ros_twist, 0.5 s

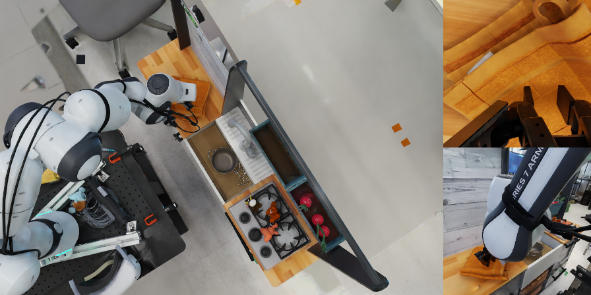R 614 252 28, 17 4 -98, -22 98 0, 30. Camera 563 -121 1308, 7 9 -99, 87 -49 1

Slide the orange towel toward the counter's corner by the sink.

twist: {linear: {x: 0.001, y: 0.001, z: 0.000}, angular: {x: 0.00, y: 0.00, z: 0.00}}
gripper: {position: 0.030}
